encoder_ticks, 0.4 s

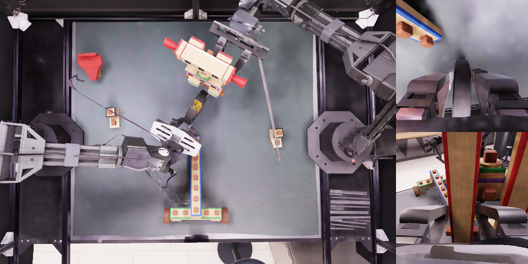R joints -49 26 -5 66 101 -114, 170 -65 216, -84 47 -27, 49 87 -4, 31. L joints -6 17 19 38 48 86, 60 28 60, 45 -24 -86, 47 88 0, 23. Camera 0 -1 846, 4 -1 -100, -1 -100 1
1494,2342,1995,2804,3199,753,31,1978,2243,2261,2486,2590,3024,23

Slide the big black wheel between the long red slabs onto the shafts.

1542,2288,2063,2839,3135,741,0,1978,2243,2261,2486,2590,3024,0
